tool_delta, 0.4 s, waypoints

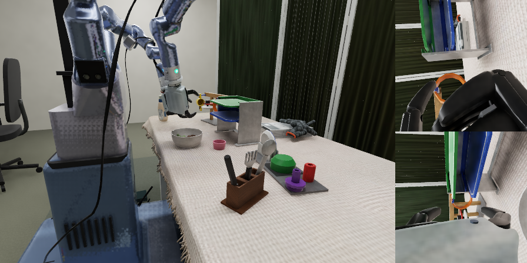R -9 129 838, 69 17 70, -12 99 -12, 62, tips -10 58 133, -10 138 140, -16 85 83, -34 84 78, -53 89 76. L -43 179 1007, 97 19 -13, -18 98 6, 64, tips 20 54 129, 23 136 137, 23 85 77, 39 86 69, 57 92 62. Camera 286, 0 28 96, 100 0 0

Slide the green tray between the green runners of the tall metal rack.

done
